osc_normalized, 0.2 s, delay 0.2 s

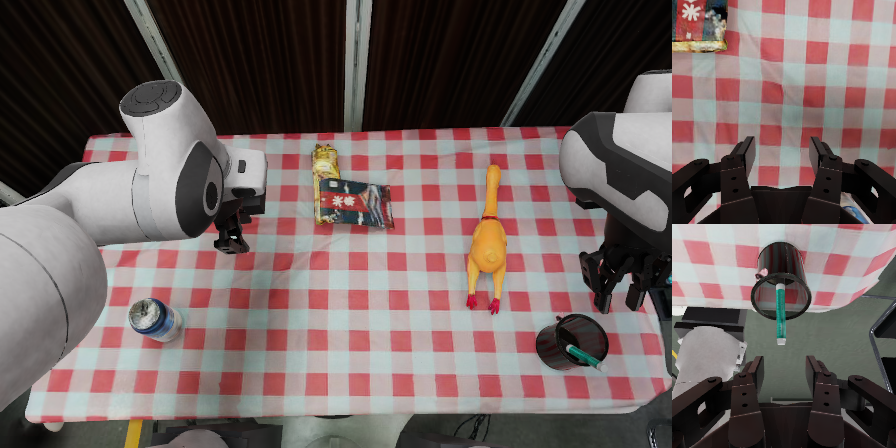R 290 -409 227, -64 -11 -76, 15 -99 1, 38. L 392 185 176, -9 -12 -99, -99 -8 10, 48. Camera 108 -2 899, 39 3 -92, 5 -100 -1

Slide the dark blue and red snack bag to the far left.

[0.000, 0.000, 0.000, 0.000, 0.000, 0.000, 0.10, 0.114, -0.129, -0.033, 0.017, 0.007, 0.232, -0.13]
